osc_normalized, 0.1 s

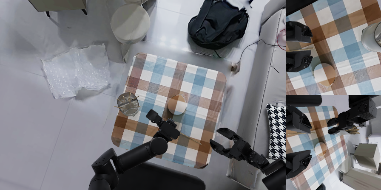R 385 -155 283, 28 71 -64, 93 -37 0, 48. L 374 71 129, 11 -2 -99, 93 -36 11, 21. Camera 289 194 1520, 15 4 -99, 28 -96 1

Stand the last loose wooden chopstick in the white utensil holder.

[0.000, 0.000, 0.000, 0.000, 0.000, 0.000, -0.19, 0.004, -0.025, -0.026, -0.026, 0.025, 0.017, 0.47]
